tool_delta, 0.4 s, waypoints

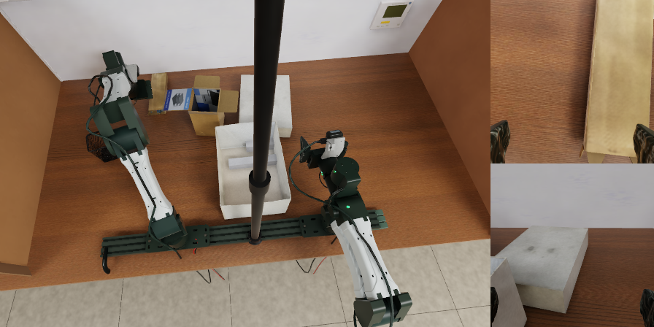R 213 702 450, -21 8 98, 98 5 20, 93. L -432 790 715, -11 85 52, 99 2 17, 84. Camera 890, -1 89 46, 100 2 0

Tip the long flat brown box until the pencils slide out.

R500500500 L537540534495508504501
